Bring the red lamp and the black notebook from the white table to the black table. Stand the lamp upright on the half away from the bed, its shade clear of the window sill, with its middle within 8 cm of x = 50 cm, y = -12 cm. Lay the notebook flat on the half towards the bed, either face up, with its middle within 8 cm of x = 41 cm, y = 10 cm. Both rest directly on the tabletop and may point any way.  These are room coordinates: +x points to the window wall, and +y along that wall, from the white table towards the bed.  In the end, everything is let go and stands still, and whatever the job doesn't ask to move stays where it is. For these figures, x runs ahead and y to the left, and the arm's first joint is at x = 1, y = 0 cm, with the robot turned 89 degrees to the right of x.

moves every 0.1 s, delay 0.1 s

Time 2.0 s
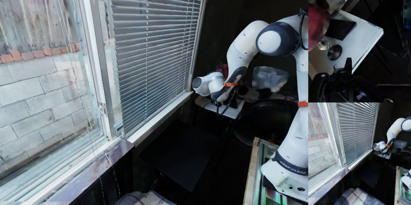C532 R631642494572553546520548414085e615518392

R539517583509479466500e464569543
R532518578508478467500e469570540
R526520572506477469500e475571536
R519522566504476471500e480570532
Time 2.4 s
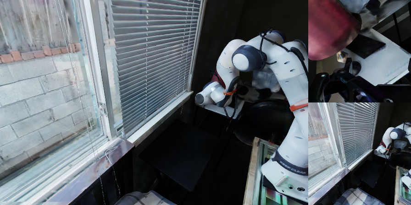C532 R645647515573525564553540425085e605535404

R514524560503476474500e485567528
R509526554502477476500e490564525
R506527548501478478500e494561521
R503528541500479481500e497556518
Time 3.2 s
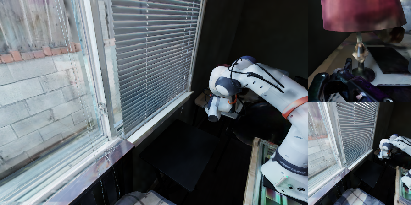C532 R652664538544501590590503456085e600566416

R497510517501491495500e503520506
R497504513501494498500e503512504
R497500511502497500500
R497497509502498501500
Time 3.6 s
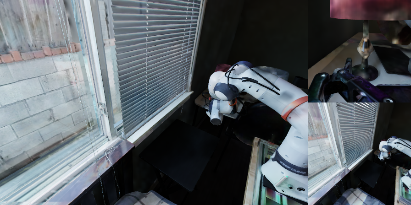C532 R652668540539500592592498461085e600571417

R497497508502498501500
R498497507
R499498506
R501499504
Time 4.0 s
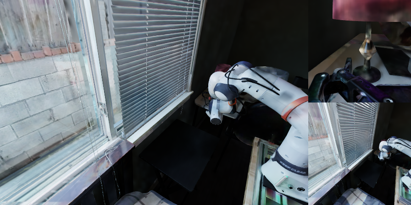C532 R651667541538499592592499462085e600572417

R501500502
hold
hold
hold
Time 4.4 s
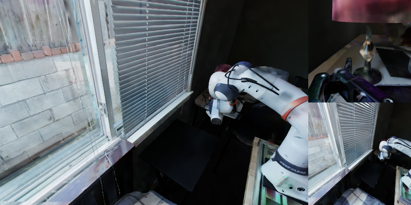C532 R652667542538498593593499462085e601572417

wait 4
R504499513500500500491
R510498527500500500491
R512498532500500500494
R518499540
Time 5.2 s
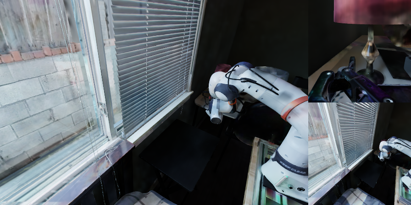C532 R652666545537497593593501463076e602573419

R520501544
R516503540497501499500
R515503543497501499483
R513504543496500499483
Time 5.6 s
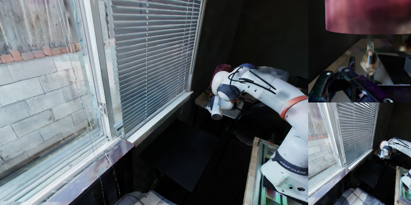C532 R658664555538496593593502462075e609576424

R509505536496500498486
R508505533496499498495
R507505529496499498500
R503506523497499498500
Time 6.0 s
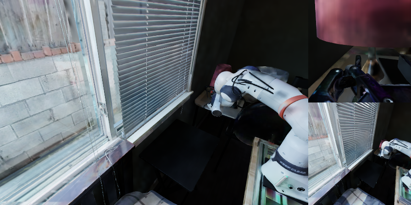C532 R662663565538496592592502462059e616580427

R503505521497499498500
R502505519496499498500
R502505518496500499500
R502505516496500499500
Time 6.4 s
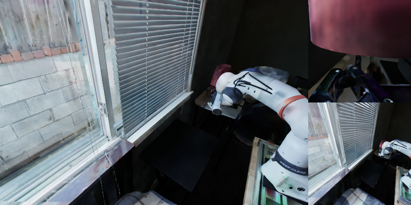C532 R663663570538496592593502462059e620583429

R501505512496500499500
R501505511496500499490
R500505511497500499490
R500504511497500499493
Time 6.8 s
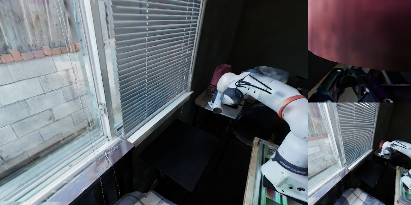C532 R664663573538496593593502463053e623585430

R500503510496500499492e513502505
R500503508496500499492e512500504
R499504506496500499485
R499503504496501499492
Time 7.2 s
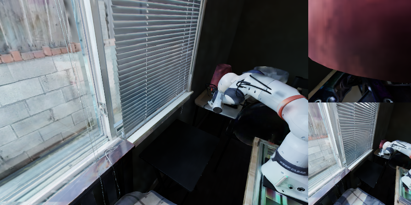C532 R665662575537496593593502463041e625585431

R498503503496501499494
R497503502496500499500
R497503501496500499500
R498503501497500500500
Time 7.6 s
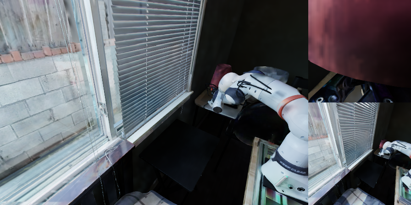C532 R665662576537496593593501463034e626586431

R499502501
hold
hold
hold
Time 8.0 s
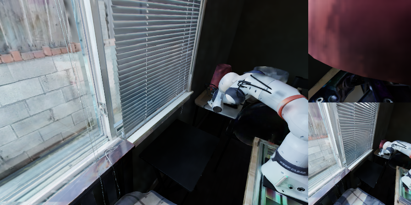C532 R665663576537498593593500463034e627586431

R500499499500501500466
R499499499500500500466
R500500499500500500469
R501500499500501500478
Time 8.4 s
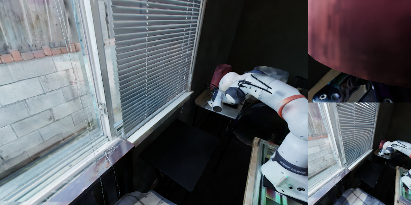C532 R664663576537498593593500463022e627585432

R501500499500501500479
R501500499500501500479
hold
hold
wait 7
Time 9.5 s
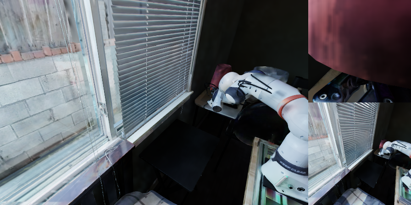C532 R664663576538499593593500462021e627585432

hold
R500491496
R498482494
R489478483
R479474473
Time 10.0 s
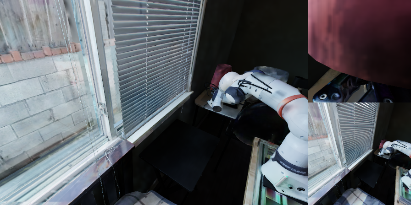C532 R665663575538499592592500462021e626584431

R474471470
R468470465503499500490
R467469462504499500490
R469468460506499500490
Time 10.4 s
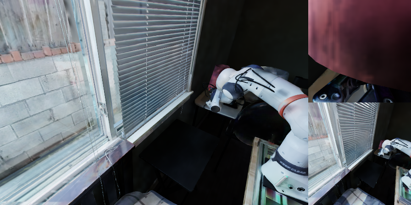C532 R657663568538503592592498462021e618577428

R478468469506500500490
R480466469507500500490
R480465469508500500490
R477464467508500500490
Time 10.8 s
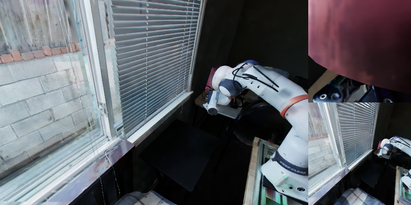C532 R648663557538505592593497462021e609570423

R481464474508500500490
R479463473508499500490
R478462472509499500490
R476461469509499500490
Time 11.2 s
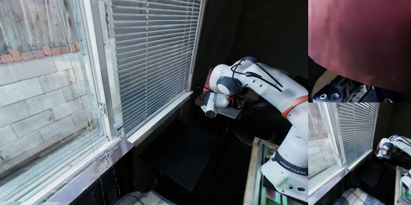C532 R640663548537506593593496463021e603565418

R482460476510499500490
R480460475510499500490
R480460473510498500490
R478460470510498501490
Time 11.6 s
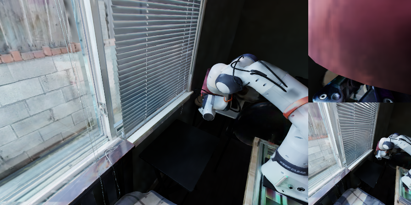C532 R632662538536506593593496464021e598560413

R483460477510499501490
R481460476510498501490
R480460475510498500490
R477461472510497500490
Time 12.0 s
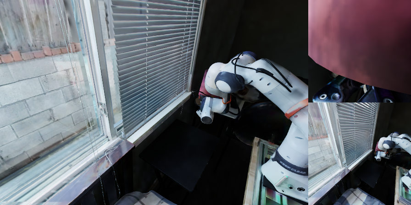C532 R624662527534507594594496466021e594556406

R483462479510498501490
R481462477510498501490
R480462476510497501490
R478462473511497501490
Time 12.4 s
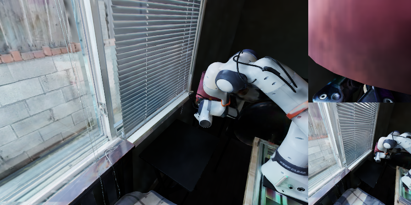C532 R617662519532507594595495468021e591553401

R482462480511497501490
R481462478511497501490
R480462477511497501490
R477462474510497501490
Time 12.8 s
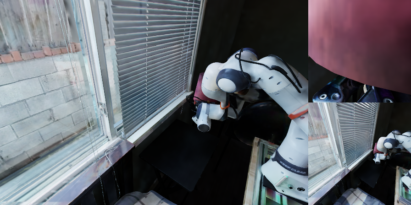C532 R610662510529507595596495471021e588550396

R482462480510497501490
R480462479510497501490
R480462478511497501490
R477463475511497501490
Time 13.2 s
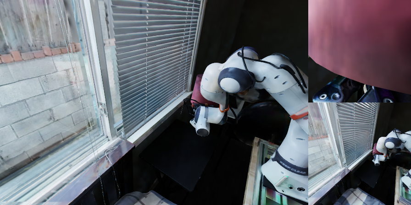C532 R602662500526507596596495474021e586548390

R482463481510498501490
R480463480510497501490
R479463479510497500490
R477463476510497500490
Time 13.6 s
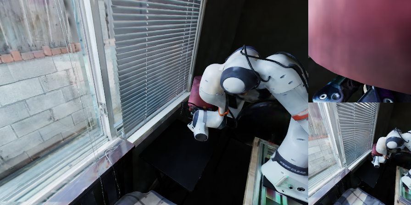C532 R594662491523507597597496477021e584546385

R482463482510498500490
R480463481510497500490
R478463480510497500490
R476464476510497500490
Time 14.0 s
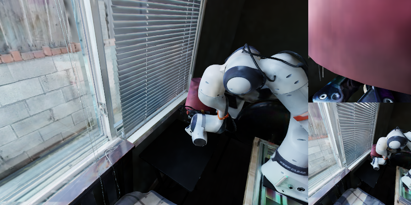C532 R587662482520507598598496480021e583544380

R480464482510498501490
R479464481510497501490
R478464480510497501490
R475464477510497500490
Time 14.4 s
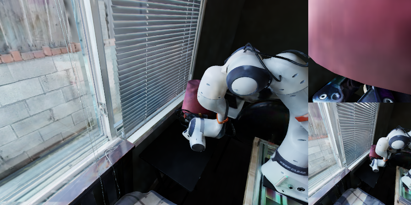C532 R580663472517507598599496483021e582543375

R480464483511498500490
R478465481511498501490
R477466480510497501490
R474467477510497501490
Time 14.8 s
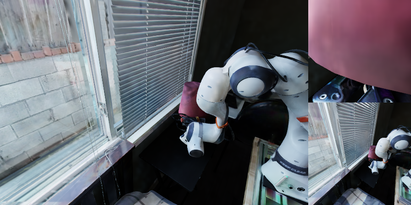C532 R572662463514507599599495486021e581542370

R479466484510498501490
R480471486511498501490
R482476490511499502490
R483480492510499502490
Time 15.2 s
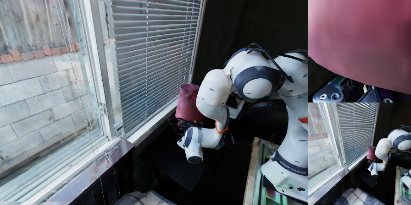C532 R566663454511507599599494489021e580542366

R486479499511500502490
R488483503511500502490
R489487505511500502490
R490489505511500501490
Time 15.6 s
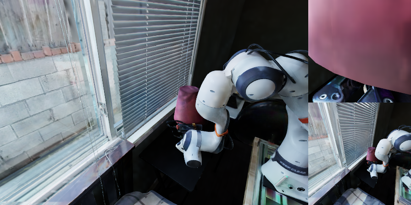C532 R563663449511507599599495490021e580542364

R490492505510500501490
R489494504509499502490
R489494505508499502490
R490497506508499502490
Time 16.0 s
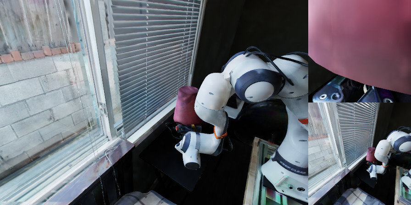C532 R563663448512505599599494489021e579544364

R491499507507499502490
R491501507507499502490
R491503507507498502490
R491503508506498503490
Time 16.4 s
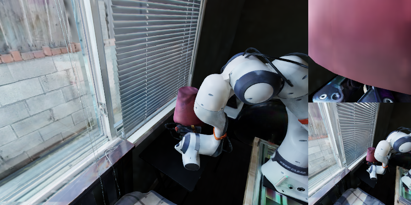C532 R562663448512503599599494488021e578545363

R491503508506498503490
R492503509506499503490
R492503509505499503490
R492503509505499503490
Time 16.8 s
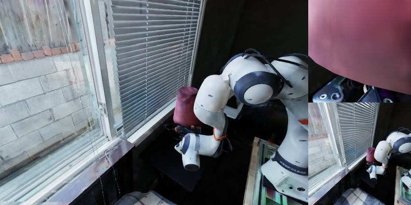C532 R562663448512503599599494488021e578545363

R492503509505498503490
R493503508505498503490
R496503507504499502490
R498502505502499502490
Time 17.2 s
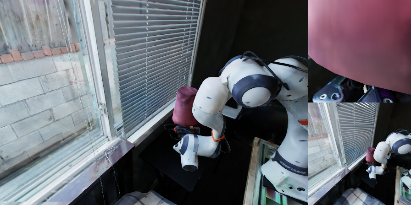C532 R561663449511500599599496489021e577547363

R499502503
R500502503
R500502502
R501502502
R501502502500499501525
